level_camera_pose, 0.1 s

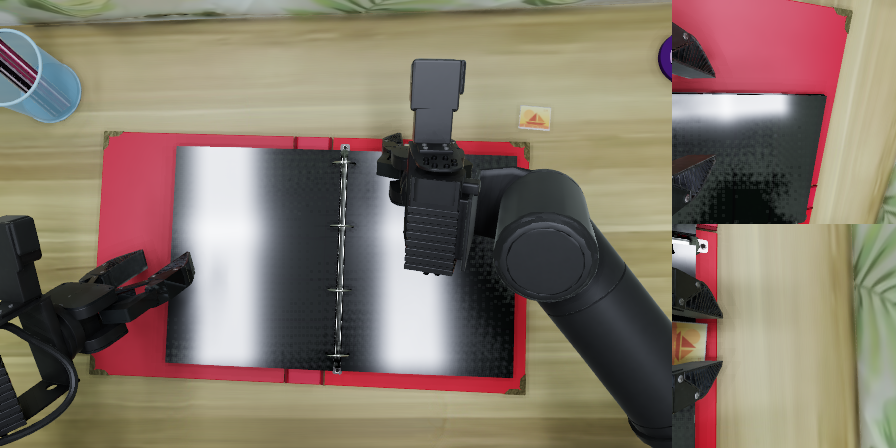R 78 697 140, 2 90 43, 100 0 -4, 40. L -238 666 -7, 36 83 42, 93 -38 -4, 70. Camera 720, -4 100 6, 100 4 0
R520674285502590543600500496040 L440666248536583542593462496070

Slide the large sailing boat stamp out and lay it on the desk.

R520673286502590543600500496037
